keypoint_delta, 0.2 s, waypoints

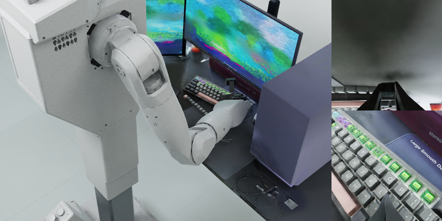R 278 1526 1617, -10 63 77, 99 1 12, 0. L 45 1542 1644, 41 84 36, -67 1 74, 16. Base. Camera 1563, 0 70 71, 100 0 0

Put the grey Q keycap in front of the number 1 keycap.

R495506502505506496505506495 L504502504504500496496500504
